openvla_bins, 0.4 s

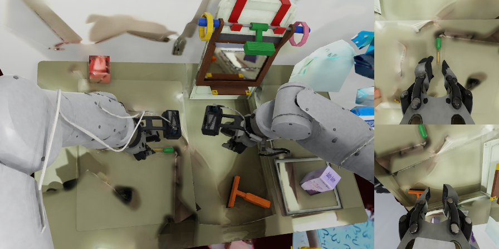R 105 42 856, -45 29 84, 21 -88 42, 30. L -99 60 864, 31 27 91, 13 94 -32, 20. Camera 866, 24 -36 -90

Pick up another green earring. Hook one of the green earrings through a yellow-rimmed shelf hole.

85 131 132 135 116 103 64 100 111 115 127 108 103 43
